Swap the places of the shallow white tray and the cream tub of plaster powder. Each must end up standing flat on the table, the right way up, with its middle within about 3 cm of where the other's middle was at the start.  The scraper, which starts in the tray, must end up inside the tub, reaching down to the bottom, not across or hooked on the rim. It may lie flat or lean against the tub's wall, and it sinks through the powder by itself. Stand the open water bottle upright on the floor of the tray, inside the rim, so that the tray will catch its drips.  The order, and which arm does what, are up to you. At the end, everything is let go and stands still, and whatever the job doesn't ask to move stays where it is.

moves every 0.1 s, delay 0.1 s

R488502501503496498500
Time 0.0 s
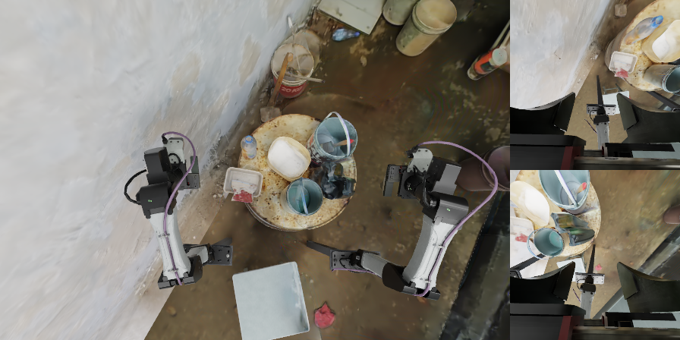C579 R612727282500587550600501499087 L435726290501587549600500499087

R477505502506492496500
R454507503513485491491
R439503505521481487491
R429500508528478485488
R429498515531479486493
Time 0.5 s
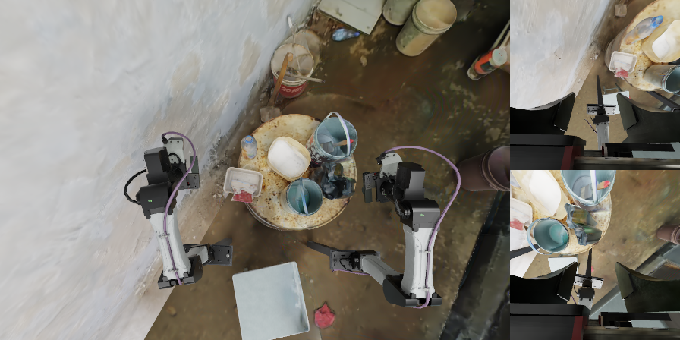C579 R595734280494584553597492523077 L435726290501587549600500499087

R429499521533481486489
R428499524533482487493
R427499523534482488489
R428496522535481489493
R428501520535480489491
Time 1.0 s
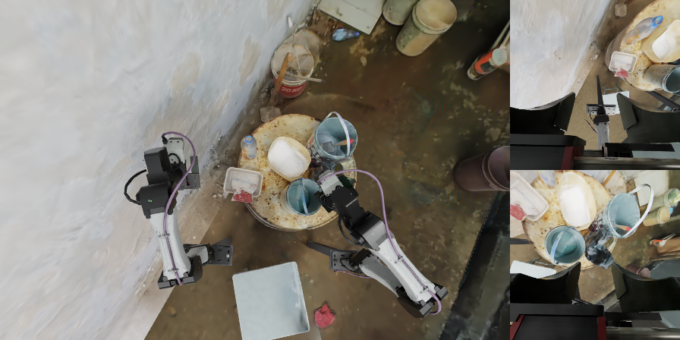C579 R562743281482568572576464553061 L435726290501587549600500499087

R426507517534478489494
R429516511533478489493
R431518506532478491500
R437520501530480493500
R441521497529481495500
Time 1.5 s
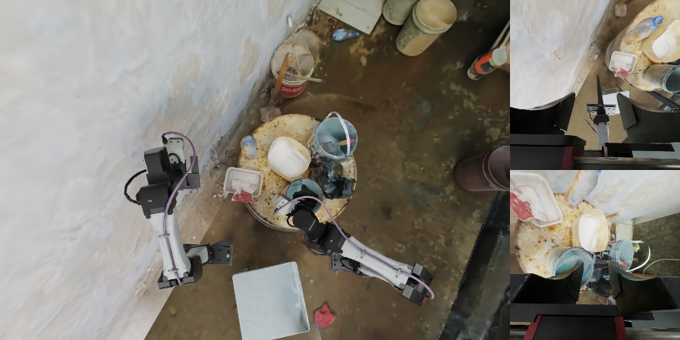C579 R534759280465550579544434561051 L435726290501587549600500499087

R447525492527482497500
R451527488525483499500
R455529484523484500500
R457530482522484501500
R459530480521485502500
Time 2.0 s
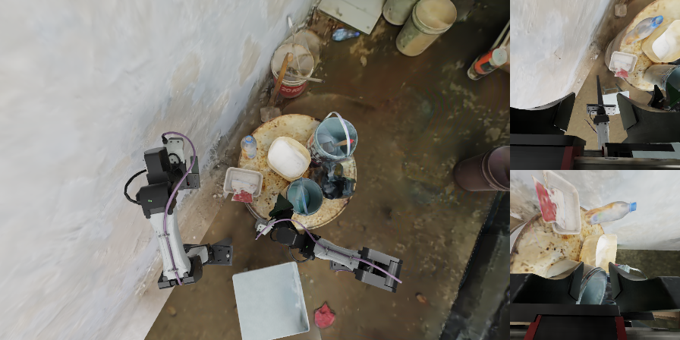C579 R517783273449539576514416553051 L435726290501587549600500499087

R460531480521485503500
R466519484518488505500
R473507489515491506500
R480487496511496509500
R484479500508498511500
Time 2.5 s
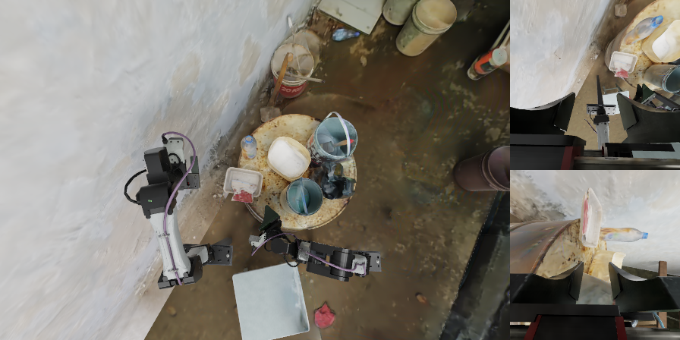C579 R507803265437533571496408539051 L435726290501587549600500499087

R487479501505500510500
R490484501504500507500
R491489501503501505500
R492490501503501505500
R494493501502501504500
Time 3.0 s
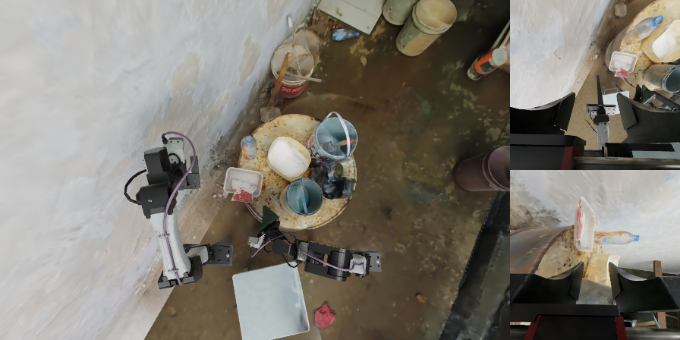C579 R504799265434526571501406535051 L435726290501587549600500499087

R498496500
hold
hold
hold
hold
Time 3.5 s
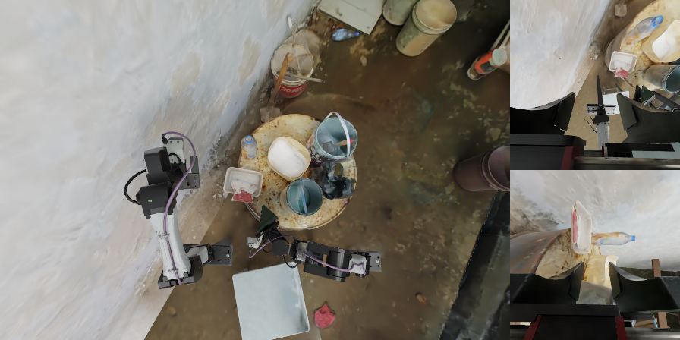C579 R503798265434523572504406534051 L435726290501587549600500499087

hold
R497512500500498500500
R494522499500496501500
R490534499500494502500
R487537499500492503500
R479527505500492505500
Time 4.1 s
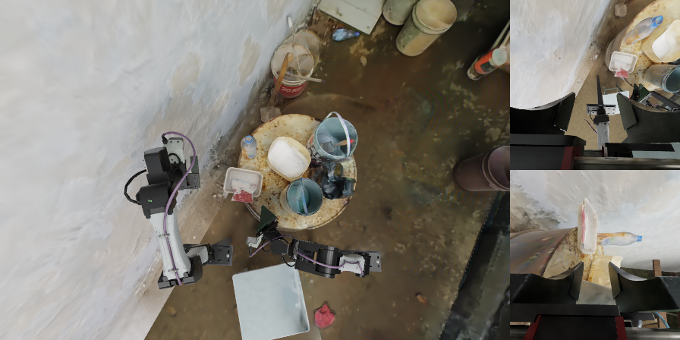C579 R503807265434524571502406533051 L435726290501587549600500499087

R473517510500492506500
R470506517500494506500
R471503522500496504500
R473505522500496501500
R475511521499496498500
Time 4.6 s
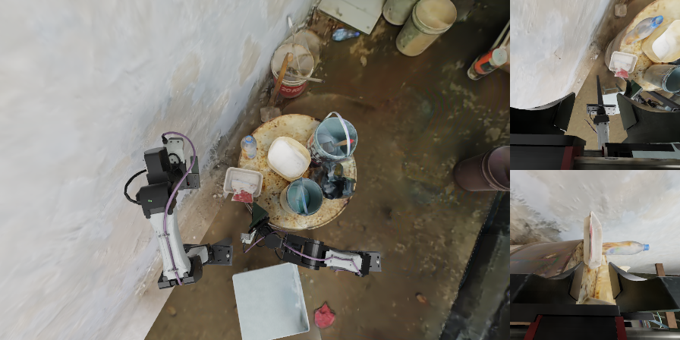C579 R492812270430517569508406532051 L435726290501587549600500499087

R479517519498496495500
R482521518497496494500
R490520511497496493500
R496518505497496493500
R501516501497496493500
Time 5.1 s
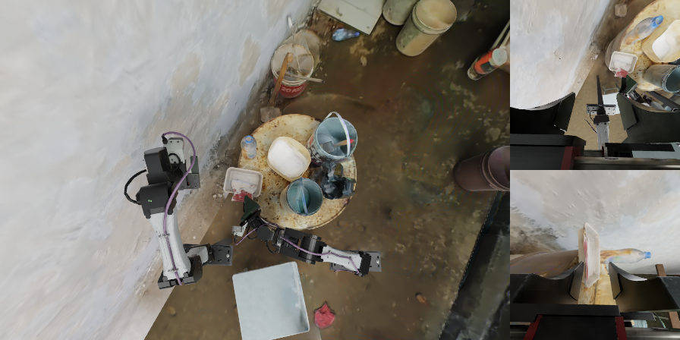C579 R484813277429515569511406531051 L435726290501587549600500499087

R501514500497497494500
R501513501498497495500
R501512501498497495500
R501510502498498496500
R502507501499499497500
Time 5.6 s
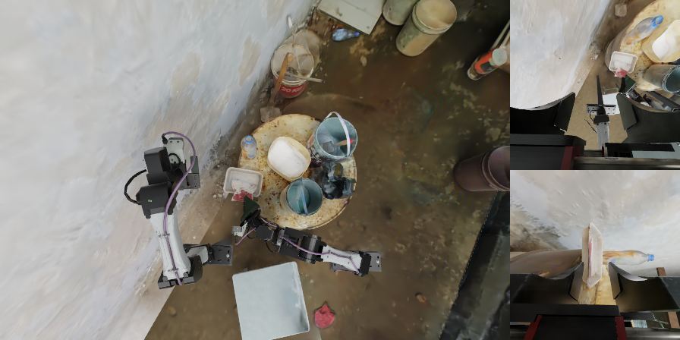C579 R483815277428518567507406533051 L435726290501587549600500499087

R501505500
R500502499
hold
hold
hold
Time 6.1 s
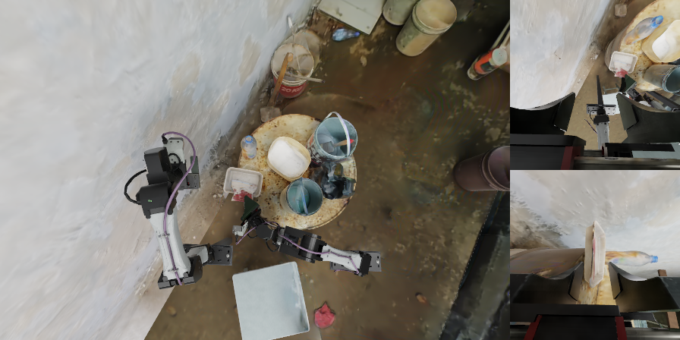C579 R484817277428521566504406534051 L435726290501587549600500499087

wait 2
R500499500500500501460
R500499500500500501460
R500498500500500501465
R500498500500500501487
hold
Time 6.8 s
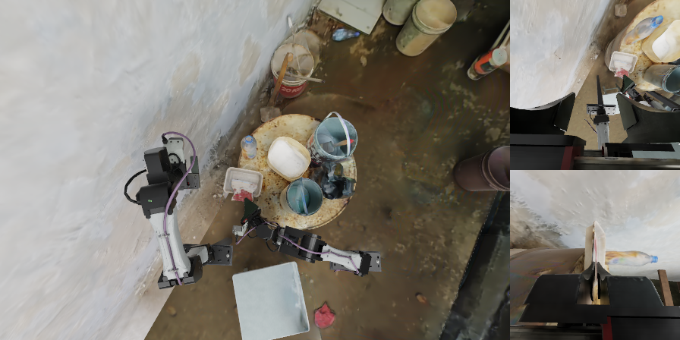C579 R484817277428521566504406534004 L435726290501587549600500499087

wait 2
R500488500
R500478500
R503462503496503502497
R505446507492506504497
R508434514484511509497
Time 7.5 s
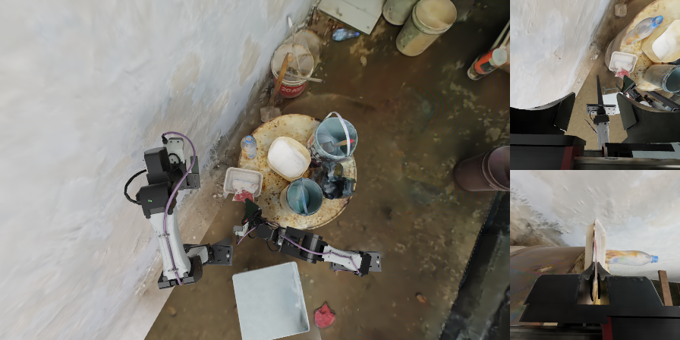C579 R485815276429524566502407536004 L435726290501587549600500499087

R513436520478516513497
R523452523472520511497
R529468522469522509497
R529475520467523508497
R527471520467523509497
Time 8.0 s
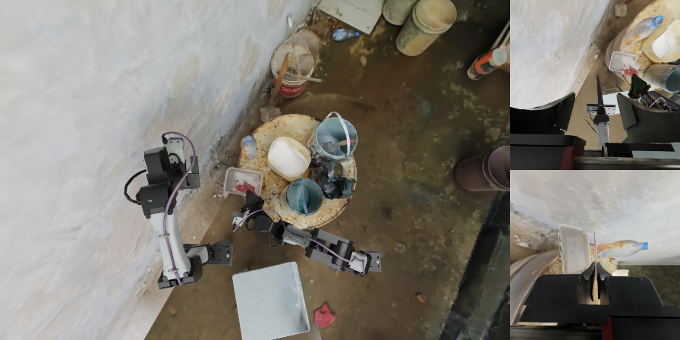C579 R488793284436531571524421556004 L435726290501587549600500499087

R527464519468523510497
R529460518468523511497
R530461517467522511497
R532463515466521511497
R536464515466521511497
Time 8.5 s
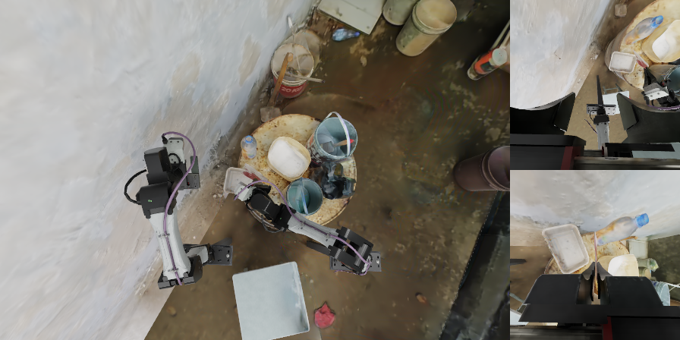C579 R495780296451549572552450569004 L435726290501587549600500499087

R540464515465521511497
R545463517466520511497
R548462518466520511497
R554469520467518510497
R557479521467516509497
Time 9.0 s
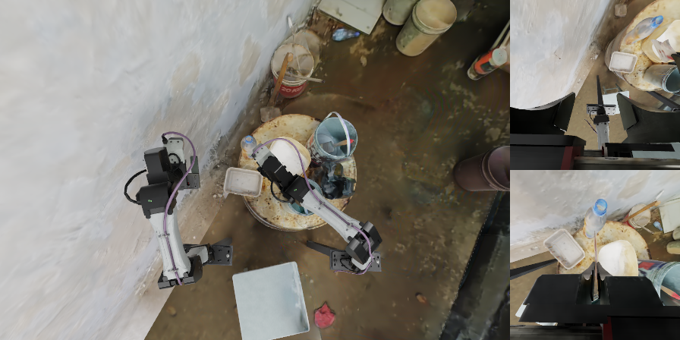C579 R509763311460566564576485563004 L435726290501587549600500499087

R557497520469512505497
R555509517471509503497
R543512507476505502497
R531507499481502502497
R515503490486500501497
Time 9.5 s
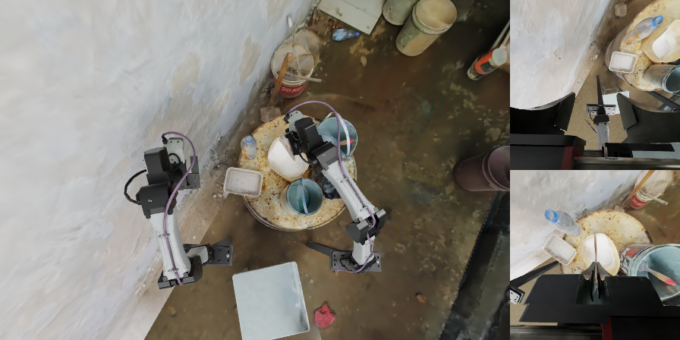C579 R531758328465577553587507548004 L435726290501587549600500499087

R504501487490499501497
R499501484492498500497
R499502486494498500497
R499502489495499500497
R499501490496499500497
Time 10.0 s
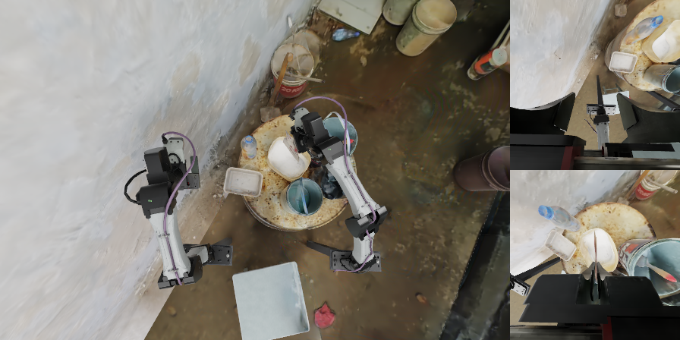C579 R534758328464580548587512547004 L435726290501587549600500499087

R499501492497500500497
R499499494
R498498497
R498498498
R498497499
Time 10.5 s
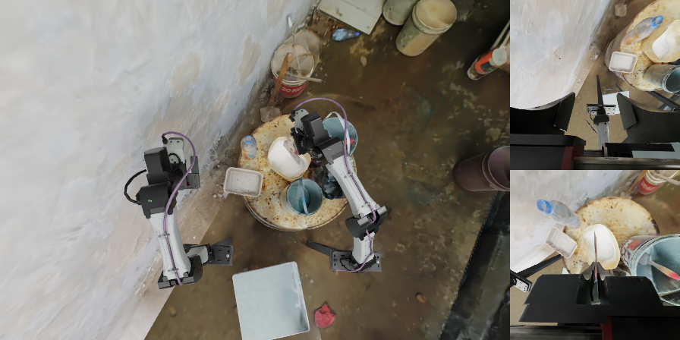C579 R534758326464582545587513547004 L435726290501587549600500499087

R499498500
R500498500
R500498501
R500498501
R500498501
R500498501
R500498501
R500498501
R500498501
R500498501
R500509503500499500497
R500520505
R500537505500498500497
R501550505
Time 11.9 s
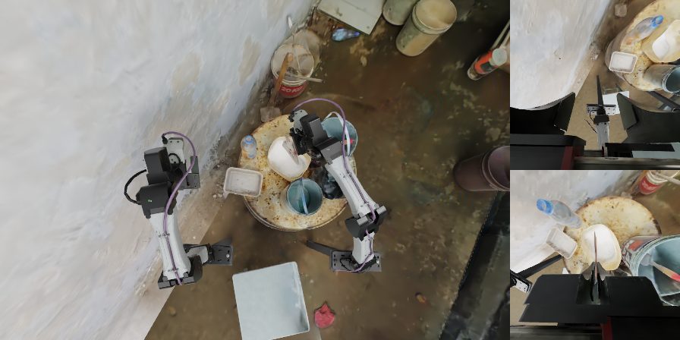C579 R534762326464582544587513547004 L435726290501587549600500499087

R501551506502498501497
R499544509506498502497
R497535512508498503497
R497529513508499504497
R497522513508499504497
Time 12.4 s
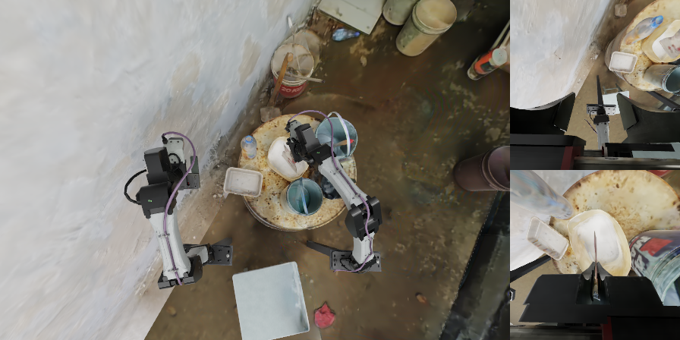C579 R535786323466585539587514547004 L435726290501587549600500499087

R498521511507499503497
R499521509505499502497
R500522507504499501497
R501518506
R502516504
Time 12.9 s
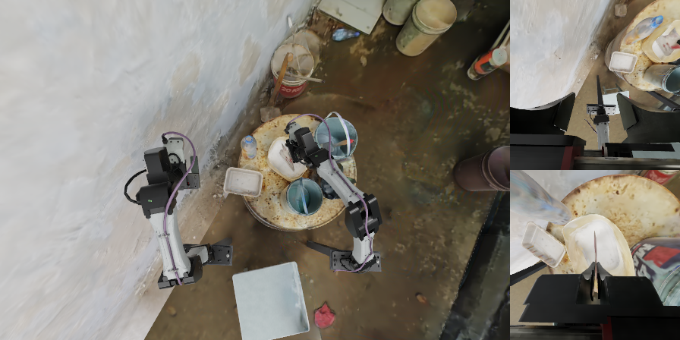C579 R533792326463582544587514547004 L435726290501587549600500499087

R504514503
R504514501
R505515500
R505515499
R504514499
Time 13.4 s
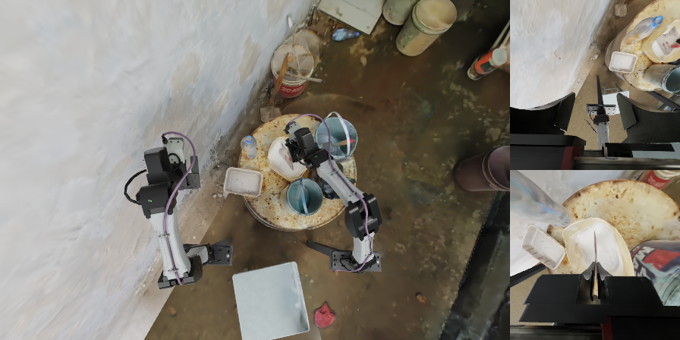C579 R533792326462580546587514548004 L435726290501587549600500499087

R502512499
R502508499
R501503499
hold
R500498501
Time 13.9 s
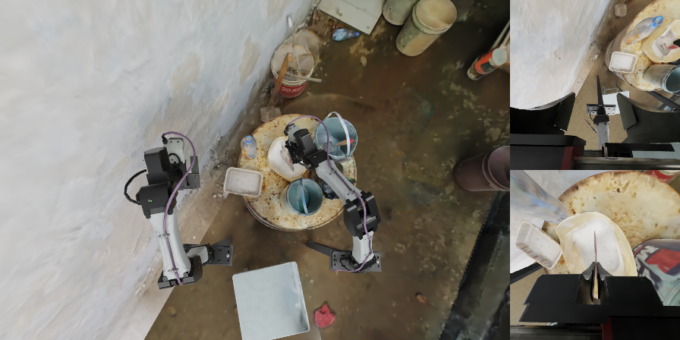C579 R533796326463582544586513549004 L435726290501587549600500499087

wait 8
R501499501500500500515
R500498501500500500515
R500498501500500500513
hold
hold
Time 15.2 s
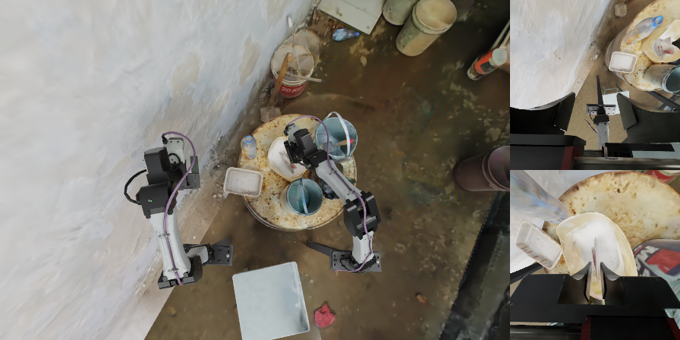C579 R533796326462582544586513549017 L435726290501587549600500499087

hold
hold
R501488501 L504514502499501498500
R502478501 L508527505498502497500
R504460501 L513543508498503495490
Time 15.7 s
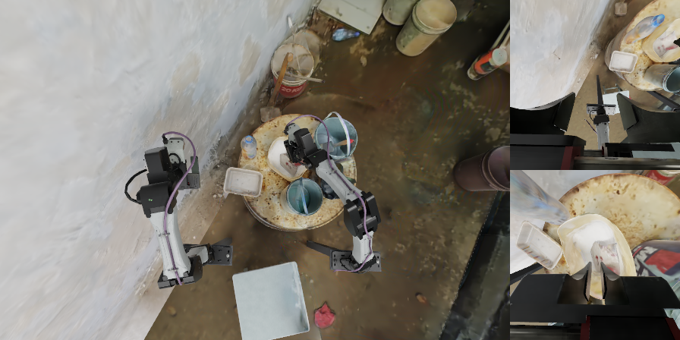C579 R533794326462581544586513549018 L435729290501588547600500499087

R507445500 L517545513500504493490
R505439493498497497500 L523551518503505491485
R502438484498494494500 L526556522504506490491
R490476464495485487512 L528562524504506489486
R481516448493478480512 L529563527504506488491
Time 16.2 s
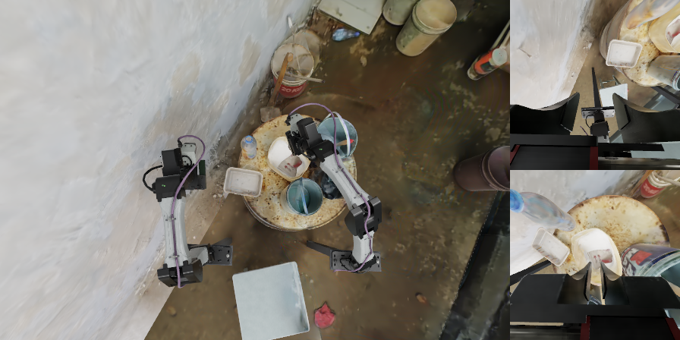C579 R533776330462581545585511551020 L440755291510593536599492495068

R474546438491474475514 L529564530504505488486
R472559438492473474508 L530569531502505487491
R485559452493480476508 L530572529501506487487
R498553464494486478500 L530571528501506487492
R507534479496492484500 L528563527502505487489
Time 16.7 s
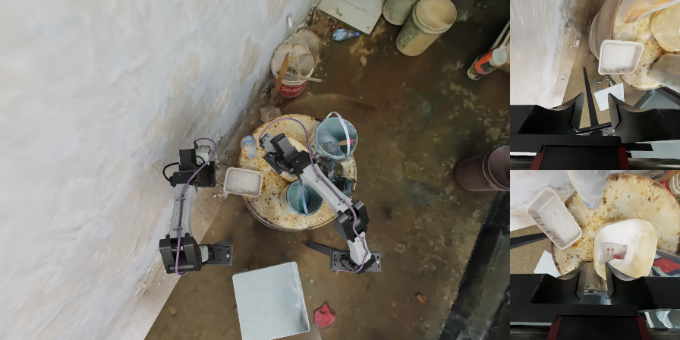C579 R519786311467590528566501576038 L449785296523593529597479489048

R512520489498497488500 L527556525502505488493
R512512493499499491500 L524546522503504489492
R511511493499500492500 L523540518502504490495
R510511493499500493500 L518524512502503492500
R510511493498500493500 L514512507502502494500
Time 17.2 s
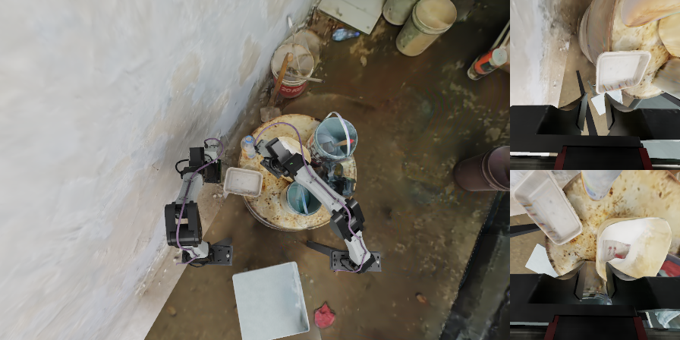C579 R519790310471592526562497579039 L455807303533591526594470485035

R510511493498500494500 L511502503501501495500
R508509493498500495500 L510501500500501495500
R505507495498500497500 L510502497499501496500
R501503497 L509502497499501496500
R499501499 L508503496498500497500
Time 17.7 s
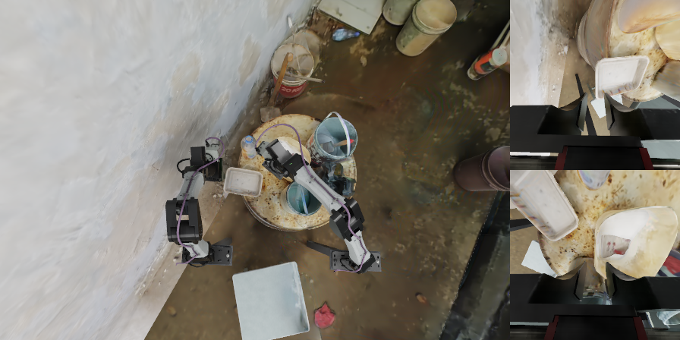C579 R522792308477594525562494578039 L457808305536589528593468483035

L505503496498500498500
R498500499 L503502497
R498500499 L501502498
hold
hold
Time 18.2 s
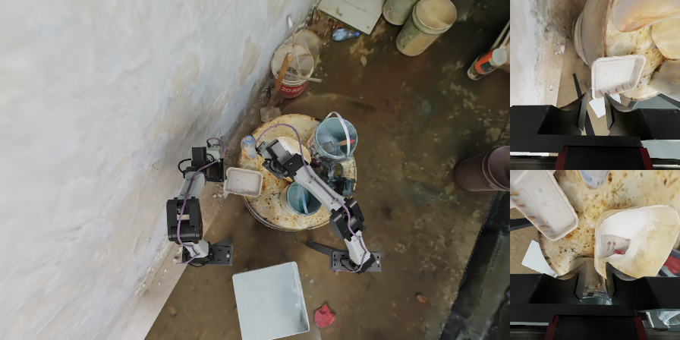C579 R522793308477594525562494578039 L459809304538588527592465484035

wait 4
R501510500 L501510499500499500500
R502520499 L503520498500498500500
R501529501 L505529497
R497530506503499503500 L507532500501497500500
R494527510504499504500 L506527506503498501500
R493525512505499504500 L505524509504498501500
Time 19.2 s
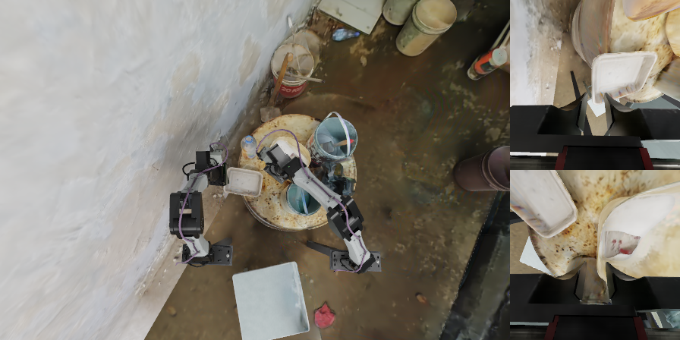C579 R525803305480596521561495579039 L461818300539589524592464486035

R492515512504500504500 L501513511505498501500
R493505512504500504500 L499506510505498502500
R493498511504500504500 L497500509504498502500
R494496510504500504500 L497499508503499502500
R495496509503500503500 L496500505502499502500
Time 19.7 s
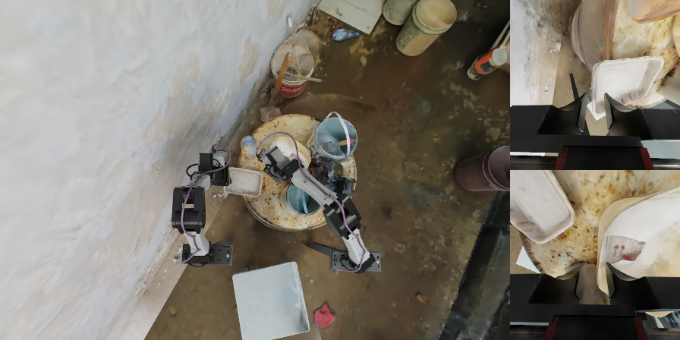C579 R524809305479595522561495579039 L463823302539588526592463486035

R496496508503500503500 L496500505
R497496507502500503500 L496500504
R498497506 L497500503
R498497503 L497500502
R499497502 L498499502
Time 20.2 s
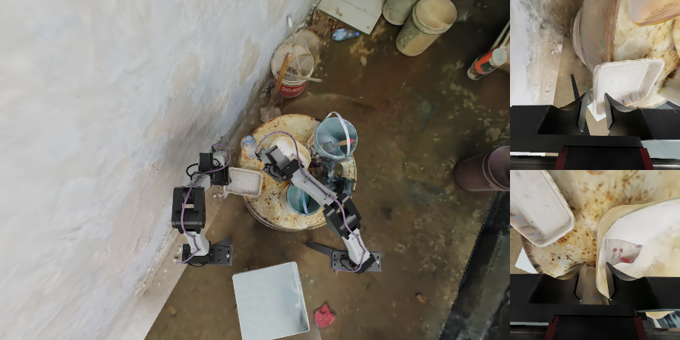C579 R523809307477594524561494579039 L462823302538588528593465486035

R499498501
R499498500
R499498500
hold
R500498500
R499498500
R499498500
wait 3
R500498501501500500461 L500499501500500500466
R500498501501500500461 L500499501500500500466
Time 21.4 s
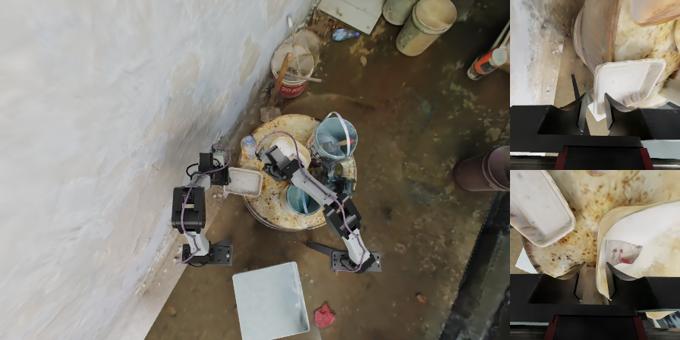C579 R523808307477594524561495579030 L462823302537589528593465486026

R500498501501500500481 L500499501500500500484
hold
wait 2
R499489504500497500498
R497480507500493500498
R495467511500488500498
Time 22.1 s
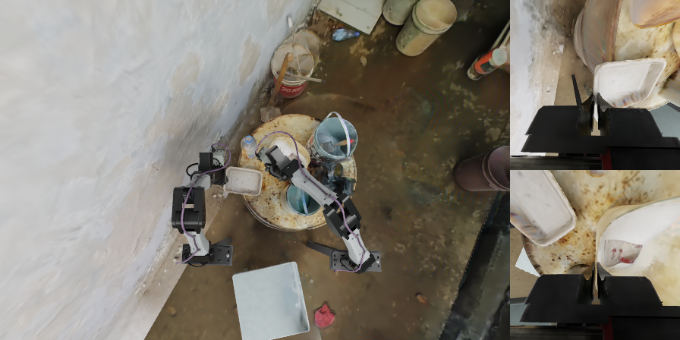C579 R522808307476594524560495580003 L462823303537589528593466486005

R495456516501485500498
R500450513501482499498
R507452504499479497498
R515454493497476495498
R518451486496474495498
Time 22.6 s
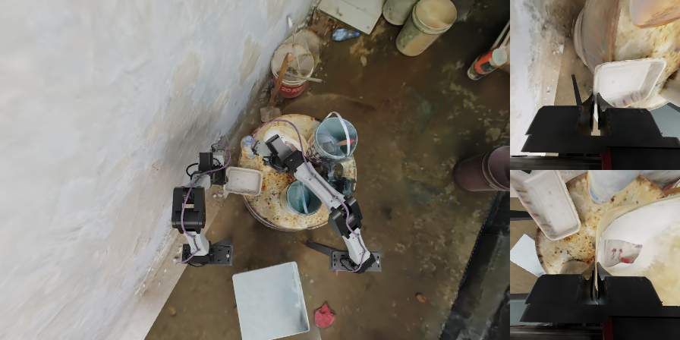C579 R519789313468592523544493590003 L462823303537589528593466486005

R518446482496474496498
R517440481497473497498
R508442473498474498498
R501450464497474497498
R487477450495480495498
